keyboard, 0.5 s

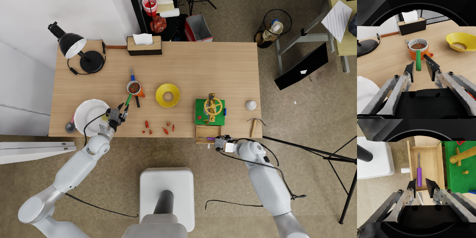R 226 1051 8, -33 93 18, 14 -14 98, 27. L -320 1038 221, 27 51 82, 95 0 -32, 33. Camera 1127, 0 99 13, 100 0 0

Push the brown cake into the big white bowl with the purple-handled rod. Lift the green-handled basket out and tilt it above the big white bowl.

R> a14 f47 w7 q1 x1 L> d8 f26 w37 e2
